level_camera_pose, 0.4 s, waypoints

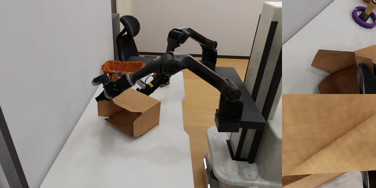R -43 713 1164, -76 54 -36, -43 0 90, 0. L -165 582 1023, -22 58 79, 87 -25 43, 3. Camera 758, 0 49 87, 100 0 0
R489678541424554464457500590000 L459645506478558579587475543003

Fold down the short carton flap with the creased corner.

R499673541425555463455500589000 L459646507480557580587473541000
